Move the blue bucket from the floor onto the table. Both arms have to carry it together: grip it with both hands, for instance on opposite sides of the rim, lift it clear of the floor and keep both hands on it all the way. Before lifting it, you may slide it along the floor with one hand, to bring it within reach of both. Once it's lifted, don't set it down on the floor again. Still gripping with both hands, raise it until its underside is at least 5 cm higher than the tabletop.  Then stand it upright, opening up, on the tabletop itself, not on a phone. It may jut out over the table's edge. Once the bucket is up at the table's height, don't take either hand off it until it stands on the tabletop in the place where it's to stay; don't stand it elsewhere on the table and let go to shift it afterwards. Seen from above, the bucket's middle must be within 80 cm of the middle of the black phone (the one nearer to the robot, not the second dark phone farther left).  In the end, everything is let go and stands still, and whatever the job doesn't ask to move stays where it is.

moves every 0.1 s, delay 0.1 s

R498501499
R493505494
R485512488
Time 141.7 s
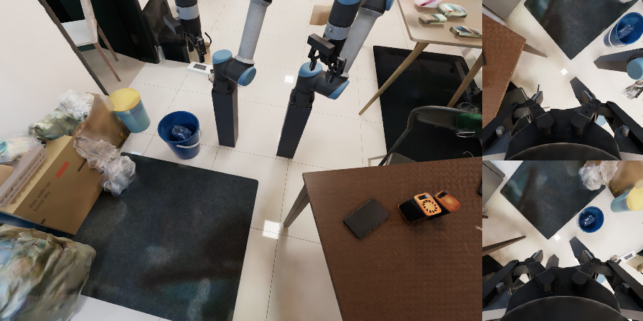C559 R453640463500600500443500582085 L576641432500600500441500581085

R475521480
R465532472501499501500
R454543465
R445555459
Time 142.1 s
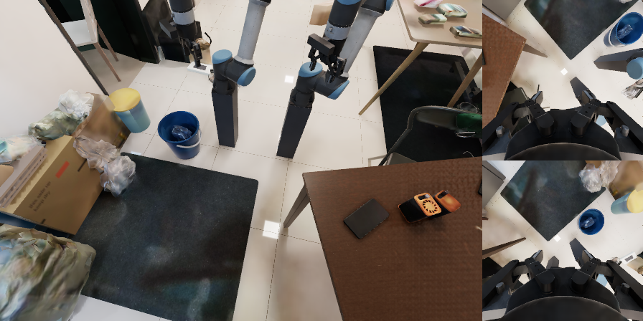C559 R449643460499600500443500582085 L576641432500600500441500581085

R436566456501499501500
R429578454502499502500
R423590456
R440573467
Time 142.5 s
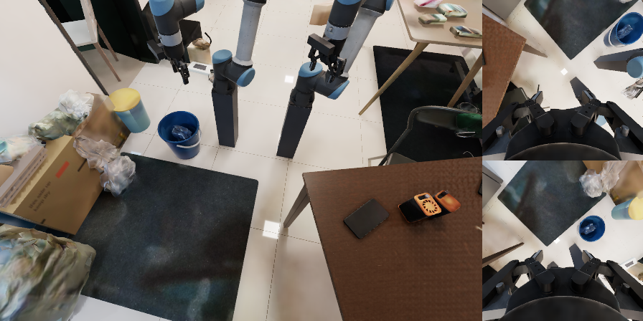C559 R433658448498600501442498582085 L576641432500600500441500581085

R438582471502499501500
R436592475502499501500
R430608478502499502500
R445590485
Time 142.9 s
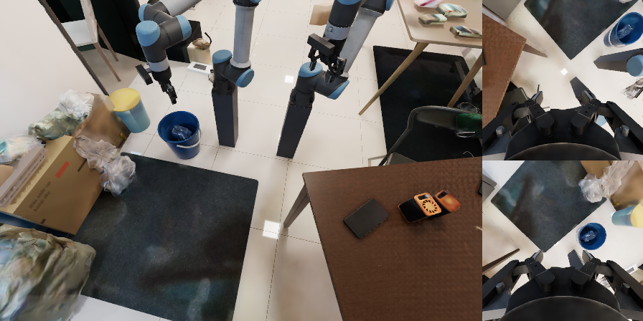C559 R417677439496600502442497581085 L576641432500600500441500581085

R444600490502499501500
R445609497502499501500
R443624503503498501500
R456602506503499501500
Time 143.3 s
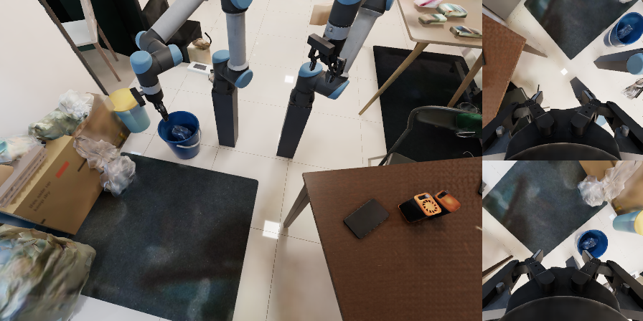C559 R402701436494600503441495581085 L576641432500600500441500581085

R459609513503499501500
R464615521503499501500
R468626530503499502500
R477601527502499501500
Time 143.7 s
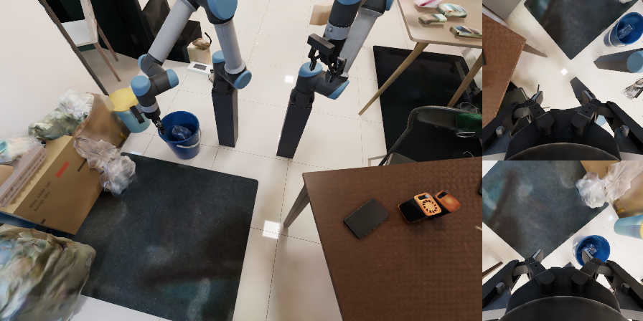C559 R391727438493600504441492580085 L576641432500600500441500581085

R483604534503499501500
R490605540503499501500
R495611549503498501500
R503613556504498501500
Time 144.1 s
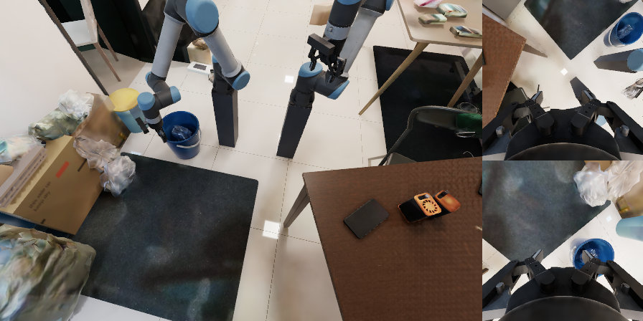C559 R385753445491599506440490579085 L576641432500600500441500581085

R511610561504498501500
R519602564504499501500
R525592565504499501500
R531582564504499500500
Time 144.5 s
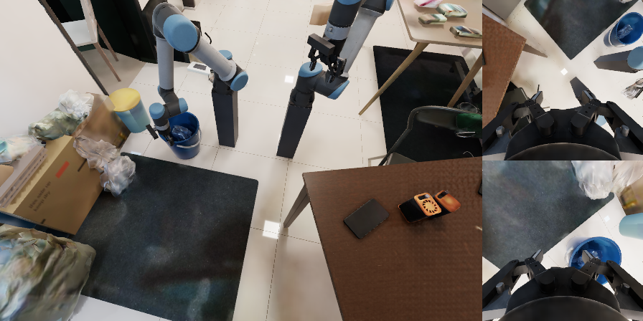C559 R386779458490599509439487578085 L576641432500600500441500581085

R534571561503499500500
R537561558503499500500
R538551554503499500500
R537542549503499500500
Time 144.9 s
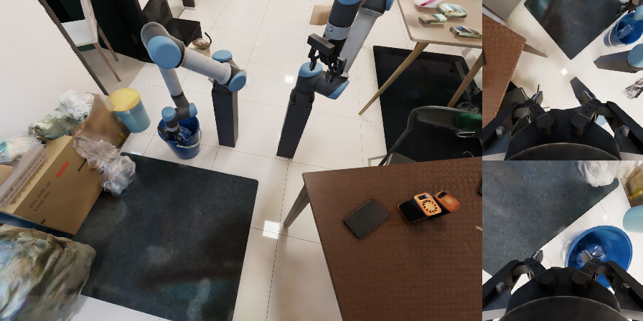C559 R392795471489599511439485577085 L576641432500600500441500581085

R535533543503499500500
R532526537
R529520531
R524515525
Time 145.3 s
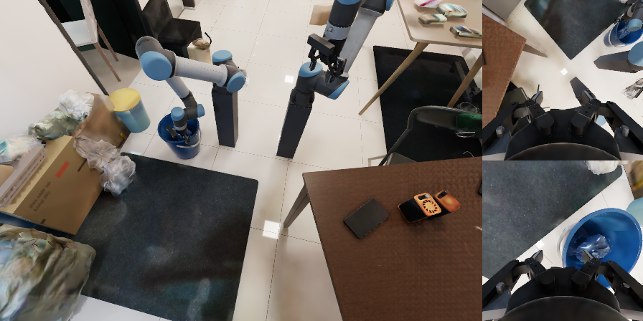C559 R400806483488598513438482577085 L576641432500600500441500581085

R519510519
R513506513
R509504508
R507502505
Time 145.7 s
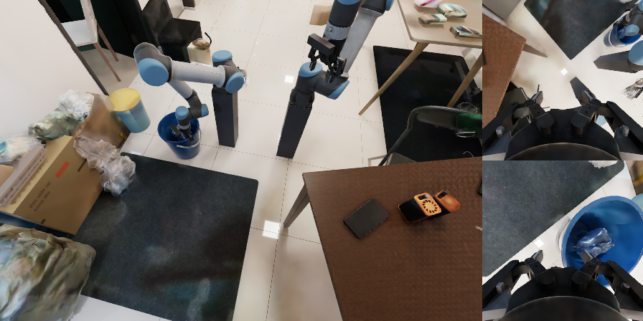C559 R404808487488598513438482576085 L576641432500600500441500581085

R505501503
R505501503
R504501502
R503501502
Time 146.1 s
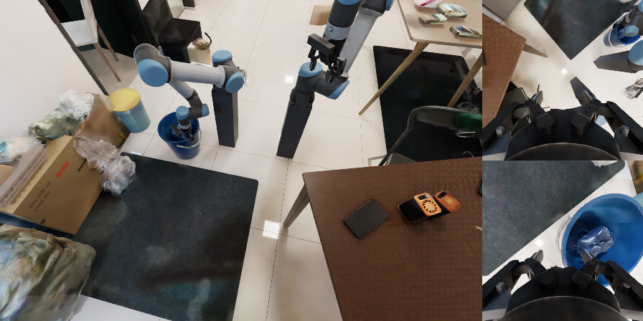C559 R405809488488598513438482576085 L576641432500600500441500581085

hold
hold
hold
hold
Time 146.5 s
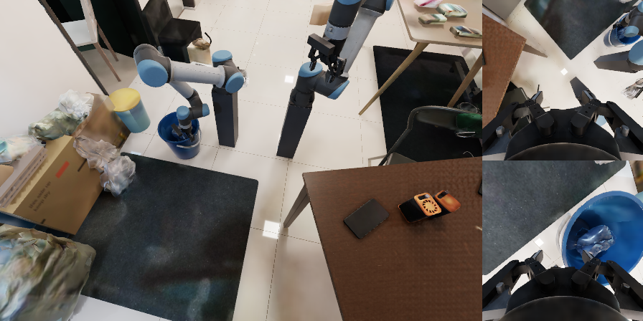C559 R406809488489598514438482576085 L576641432500600500441500581085

hold
R497504503
R495508506
R495508506
R494512506
R494516505
R494519505
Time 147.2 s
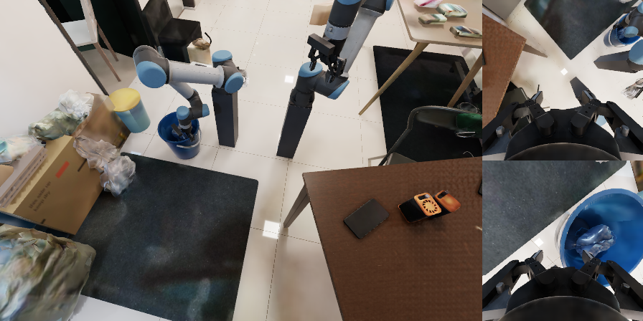C559 R405811490489598514438482576085 L576641432500600500441500581085

R494522505
R494523505
R494524505
R495519503
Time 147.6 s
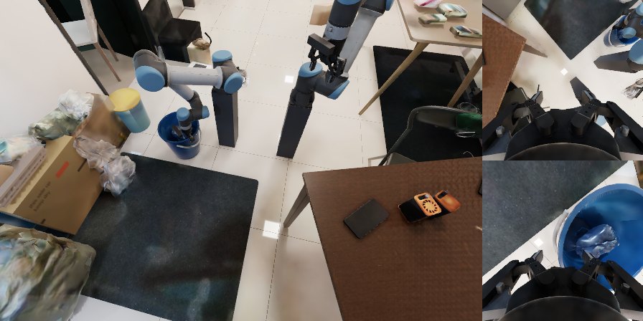C559 R404816491489598514438482576085 L576641432500600500441500581085

R496518503
R496518502
R496516501
R497514501
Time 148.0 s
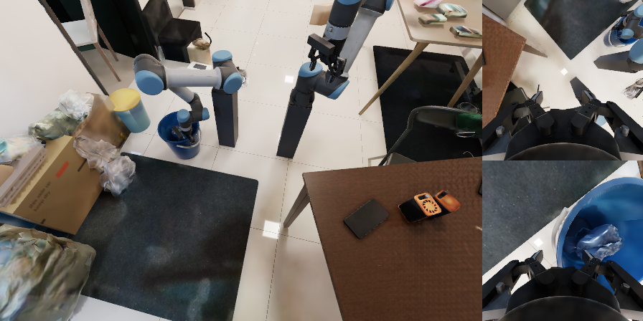C559 R403820492489598514438482576085 L576641432500600500441500581085

R497511500
R497508500
R497505500
R498504500
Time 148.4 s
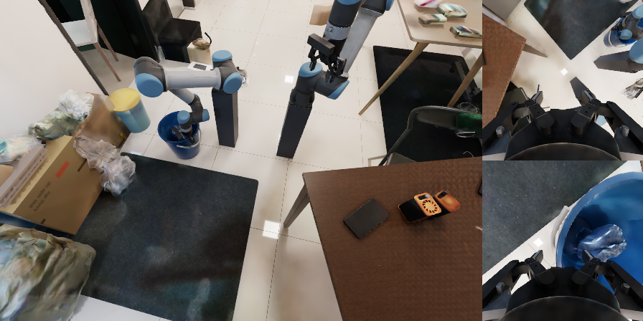C559 R403823493489598514438482576085 L576641432500600500441500581085

R498503499500500500460
R498502499500500500460
R498501499500500500460
R498501499
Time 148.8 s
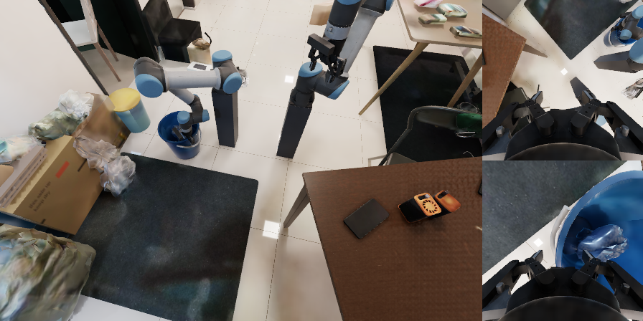C559 R403824493489598514438482576080 L576641432500600500441500581085

R498500499500500500460
R499500499500500501460
R499500499500500501460
R499500499500500501460
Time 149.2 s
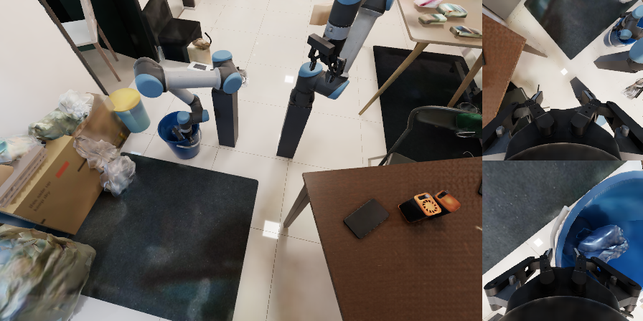C559 R403824493489598514438482576042 L576641432500600500441500581085

R500500500500500500461
R500500500500500500472
R501500500500500500483
R501500500500500500487
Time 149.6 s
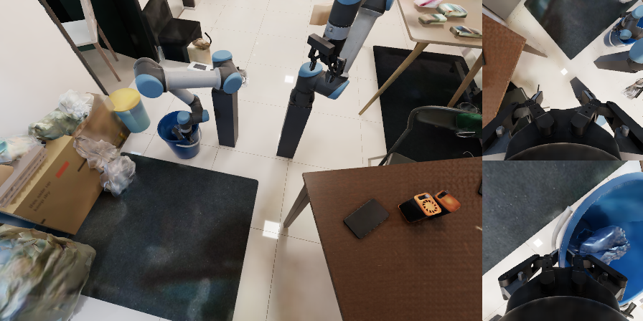C559 R402824493488598514438482576013 L576641432500600500441500581085

R501500500500500500487
R501500500500500500487
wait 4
R501494500498500498490 L499506499
R502488499496500496490 L498511498499499501500
R501488499496500496490 L498511498
R504487495496500496490 L497514498
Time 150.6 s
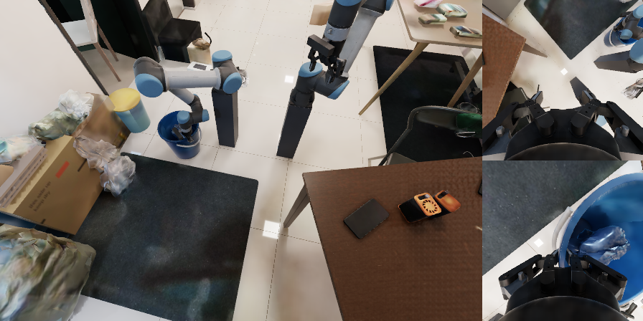C559 R403823492489599513438483576013 L576642432500600500441500581085

R507488491496500497490 L497516497
R506491491497500498490 L497513498
R508493488 L497515497499499501500
R510495486 L496516497499498502500
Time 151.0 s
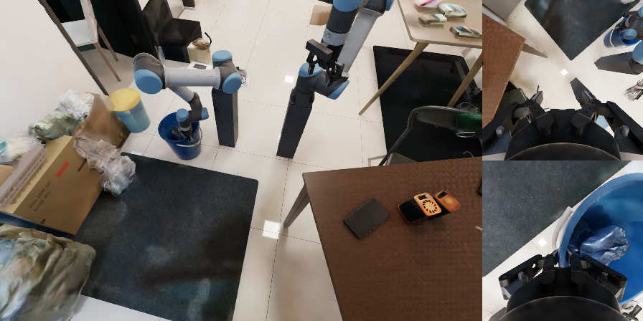C559 R404821491492599510437488577013 L576646431499600499440500580085

R512497484 L496518497498498502500
R513498482 L496520496498498502500
R514498481 L496521496498498502500
R514498480 L496521496
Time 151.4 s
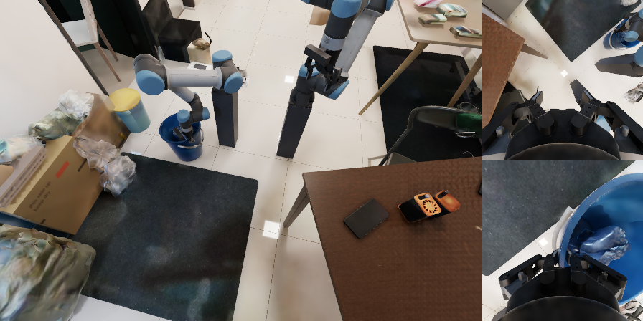C559 R407820488493599509437489577013 L575649431498600498439500580085

R514498480 L496521496
R513498480 L496521496499499502500
R510498483 L497518497
R509498483 L497518496499498502500
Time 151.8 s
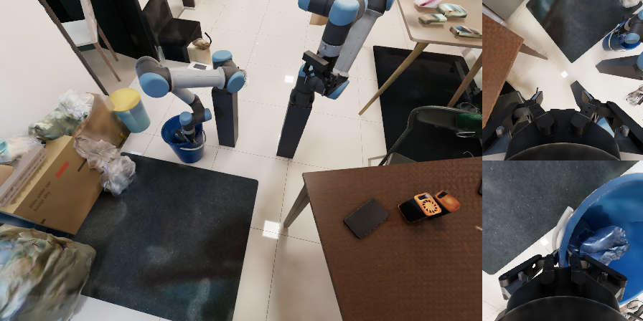C559 R412820483493599509437489577013 L574655430497600497439501579085

R509498483 L497518496498498502500
R510498482 L497519495498498502500
R511499481 L497520495498498502500
R511499480 L497521495498498502500
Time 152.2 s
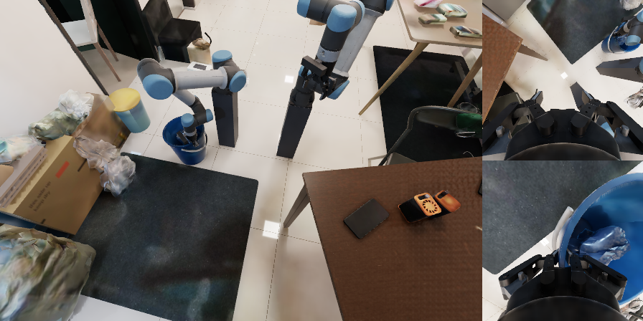C559 R415820479493599509437489577013 L573660429496600496438501578085

R511499479 L497521495498498502500
R511498479 L497521495498498502500
R511498479 L498521495
R509498482 L498517496
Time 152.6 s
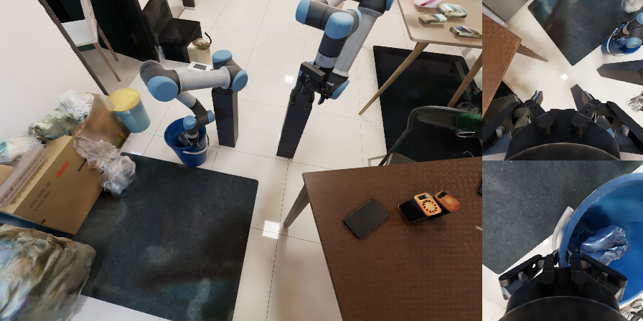C559 R419820475493599509437489577013 L573665427495600495436501577085

R509498482 L498517496
R509498482 L498518495499498502500
R510498481 L498520495
R511498480 L498521494499498502500
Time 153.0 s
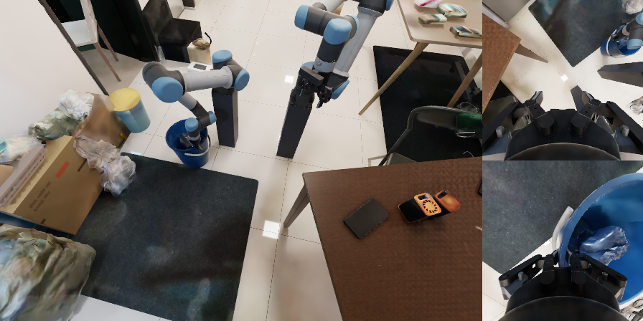C559 R422820471493599509437489577013 L572669426494600494436501577085

R511498479 L498522494499498502500
R512498479 L498522494
R512498479 L498522494498498502500
R512498479 L497522494
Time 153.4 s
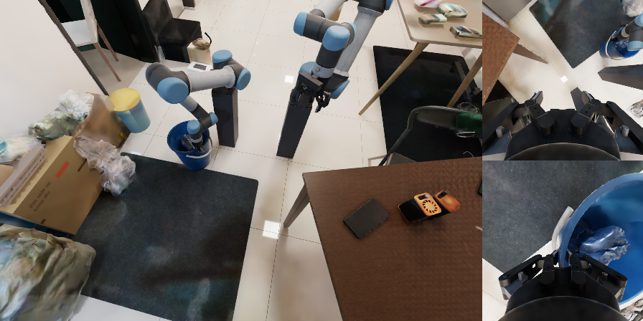C559 R425820467493599509437489577013 L572674425493599493435501576085

R509498482 L498518495
R509498482 L498518495
R509498481 L498519494499498501500
R510498480 L498520494
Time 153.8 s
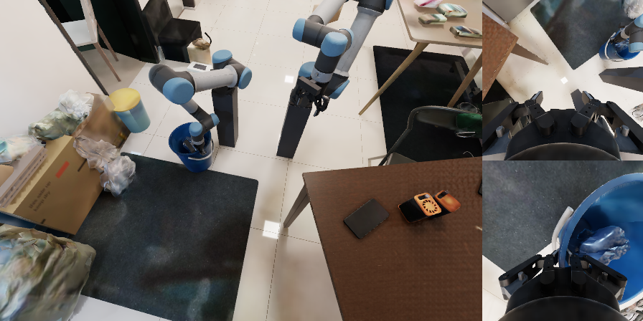C559 R429820462493599509437489577013 L571679424491599491434501575085

R511498479 L498521493499498502500
R512498479 L498522493499498502500
R512498478 L498522493498498502500
R513498478 L498522493498498502500
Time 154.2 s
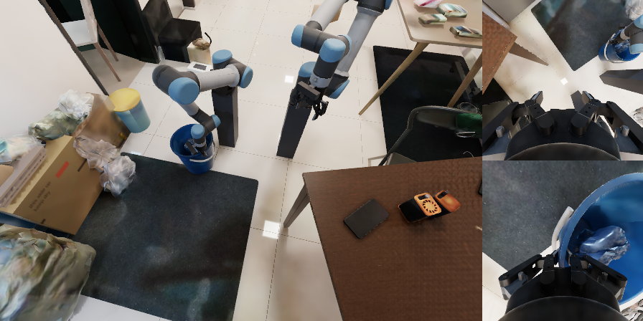C559 R432820458493599509437489577013 L571683423491599491433501574085

R513498478 L498522493498498502500
R510498481 L499518495
R510498481 L499518494
R510498481 L499519494499498501500
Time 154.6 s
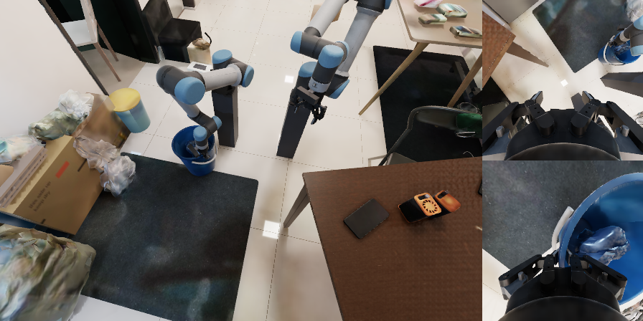C559 R436820454493599509437488577013 L570689421489599489432501573085

R511498480 L499520494
R512498479 L499521493499498502500
R512498478 L499522493
R513498478 L498522493499498502500
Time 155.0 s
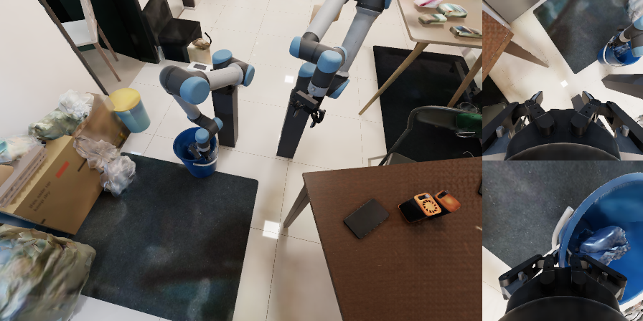C559 R439820450493599509437488577013 L570694420489599488431501572085

R513498477 L498522493
R513498477 L498522493499498502500
R510497480 L499518494
R511497480 L499518494
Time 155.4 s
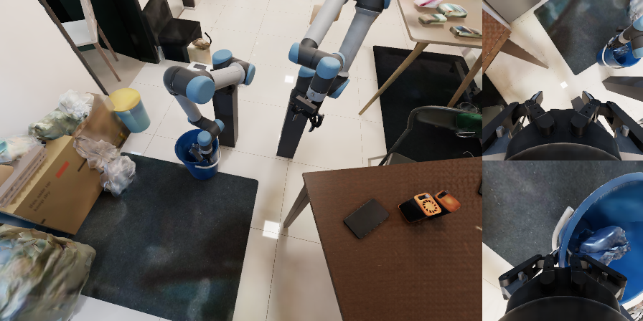C559 R442820445493599509437488577013 L570699418487598487430500571085

R511497480 L499518494499498501500
R512497479 L499519493498498501500
R512498478 L499521493498498502500
R513498478 L499521493498498502500
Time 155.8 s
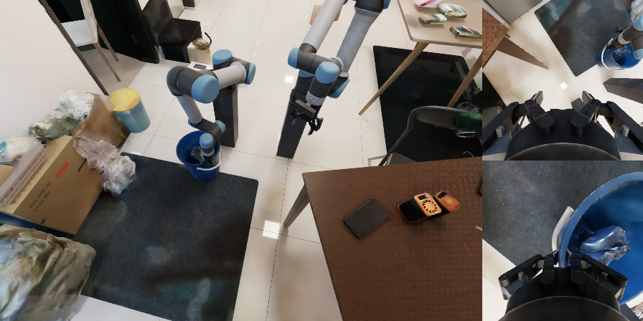C559 R446820441493599509437488577013 L569703417487598486429500570085

R513498477 L499522492498498502500
R513497477 L499522492
R514497477 L499522492
R511497480 L499518494499498501500
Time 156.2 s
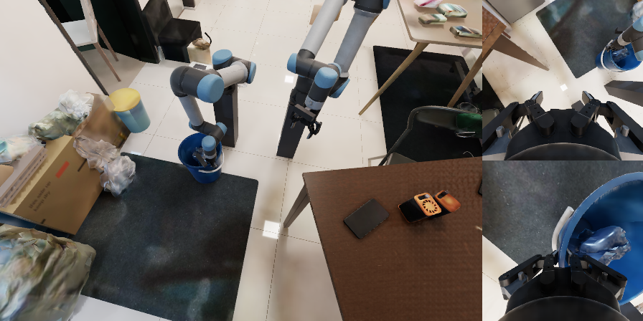C559 R449820437493599509437488577013 L569708415485598484428500569085

R511497480 L499518494
R511497480 L499518494499498502500
R512497479 L499520493
R513497478 L499521493499498502500
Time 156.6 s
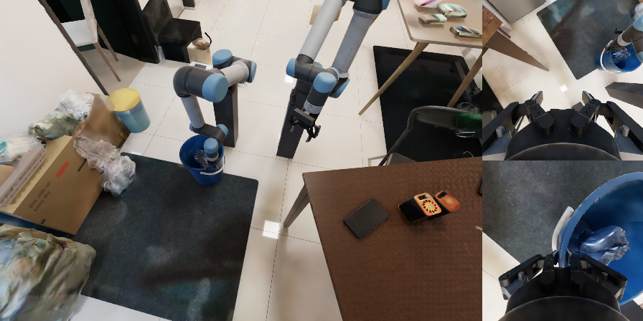C559 R452820433493599509437488577013 L569713413485597483427500569085

R513497477 L499521492498498502500
R513497477 L499522492498498502500
R513497476 L499522492498498502500
R514497476 L499522492
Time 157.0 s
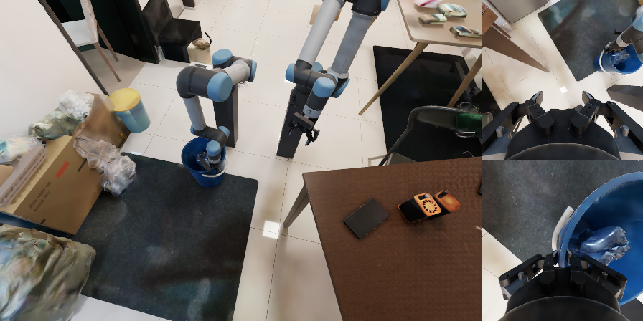C559 R456820428493599509437488577013 L568718411484597482426500568085

R511497480 L499518494
R511497480 L499518494499498501500
R511497480 L499518493
R512497478 L499519493499498502500
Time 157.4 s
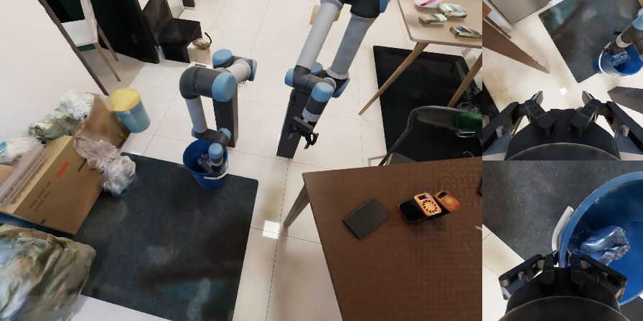C559 R459820424493599509437488577013 L568722410483597481425500567085

R513497477 L499520492499498502500
R514496476 L499521492499498502500
R514496476 L499522492498498502500
R514496476 L499522492498498502500
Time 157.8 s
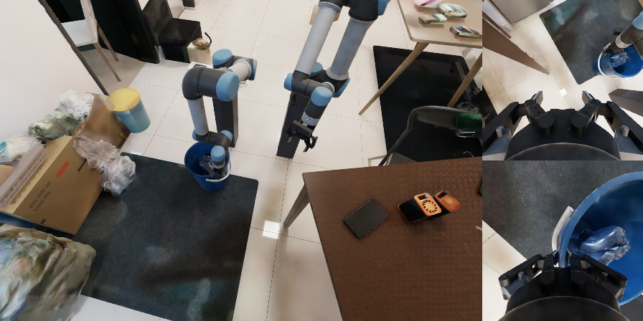C559 R463820420493599509437488577013 L568727408482596480424500566085

R514496476 L499522492498498502500
R511497480 L499518493
R512497480 L499518493
R512497480 L499518493499498501500
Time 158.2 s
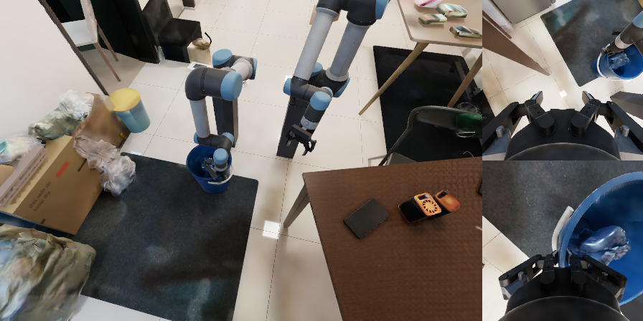C559 R466819415493599509437488577013 L568732406481596478424500564085

R513497479 L498519493
R514497478 L498520493499498502500
R514498478 L498521492499498502500
R514498478 L499521492498498502500
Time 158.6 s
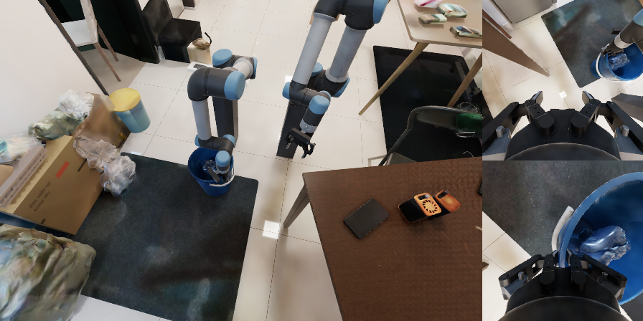C559 R469819411493599509437488577013 L567736405480595477423499564085

R515498478 L499522492498498502500
R515499479 L499522492498498502500
R512499482 L499518493
R512499482 L499518493
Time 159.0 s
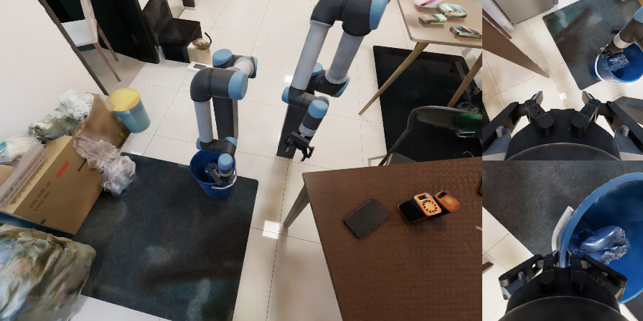C559 R473819407492599509437488577013 L567741403479595475422499563085

R512499482 L498518493499498502500
R513499481 L498519493499498502500
R514499480 L497520492499498502500
R515499479 L497520491498498502500
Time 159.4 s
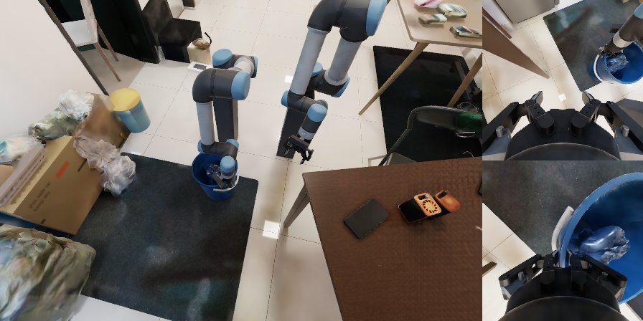C559 R476819403492599509437488577013 L567745401479594474421499562085

R515499479 L497520491498498502500
R515499479 L497520490498497502500
R515499479 L497520490498497502500
R513499482 L497517491498498502500
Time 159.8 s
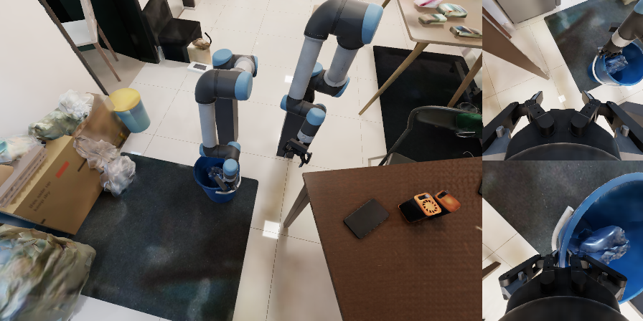C559 R480819398492599509437488577013 L566751400478594473420498560085

R513500482 L497517491498498502500
R513501482501500500490 L497517491498498502500
R513502481 L497519491498498502500
R514503480502500501490 L496520491498498502500
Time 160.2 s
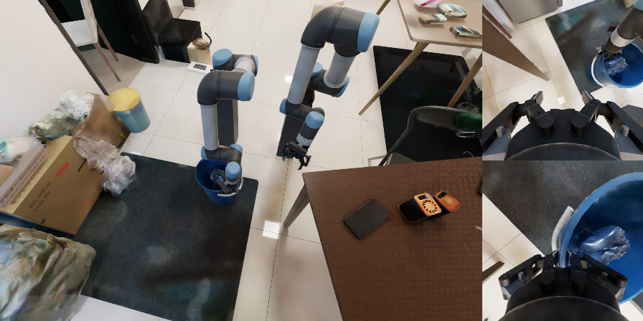C559 R483819394492599509437488577013 L565755398477593471419498559085

R514503479 L496520491498498502500
R515503479 L496521490498498502500
R511503483501500502490 L497516492
R511504483502500502490 L497516492499498502500
